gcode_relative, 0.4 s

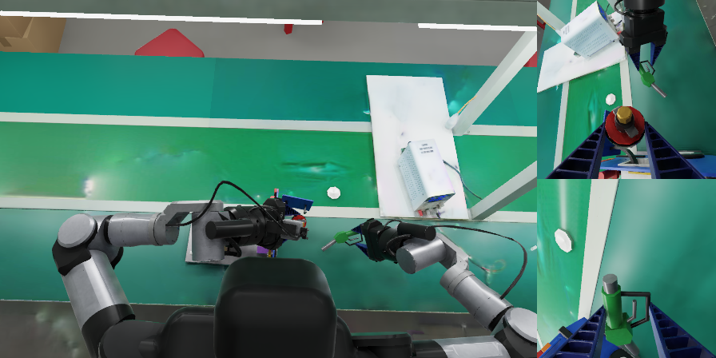R 356 -292 84, 40 31 -86, -81 -31 -49, 46. L 327 -88 302, 26 -73 -63, -90 6 -44, 41. Camera 30 -11 1227, 41 0 -91, 3 -100 1

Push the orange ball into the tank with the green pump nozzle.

T1 G91 G1 X-3.3 Y3.5 Z21.1 A3.5 B-15.5 C-2.0 S0.0
T2 G91 G1 X0.0 Y0.0 Z0.0 A0.0 B0.0 C0.0 S0.0
